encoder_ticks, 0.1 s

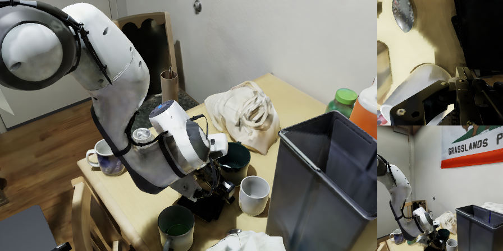R joints 23 42 -24 -115 -61 168 60, 640 -11 18, 36 -38 -85, 0 91 -41, 0. Camera 208 -417 782, 44 62 -65, 81 -58 0
2312,2526,1779,736,1355,3964,2736,0

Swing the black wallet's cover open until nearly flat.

2312,2529,1774,736,1345,3984,2742,0
